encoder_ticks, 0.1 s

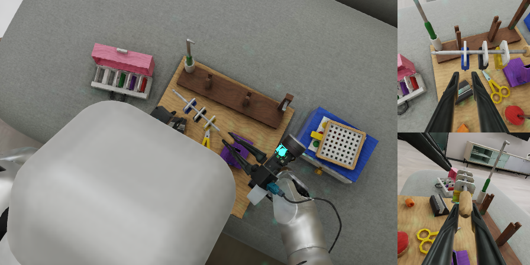R joints -38 -33 63 24 9 24 -46, 255 -43 117, 22 98 -1, 94 -21 28, 13. L joints -11 27 -47 -33 -8 43 50, 239 65 131, 81 -18 -56, -22 -98 0, 16. Camera 114 -53 1007, 14 8 -99, 49 -87 0
1620,1668,2763,2324,2146,2322,1530,13,1924,2361,1508,1673,1961,2538,2612,16

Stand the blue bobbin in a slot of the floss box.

1620,1668,2763,2324,2146,2322,1530,0,1924,2361,1510,1672,1961,2537,2615,15
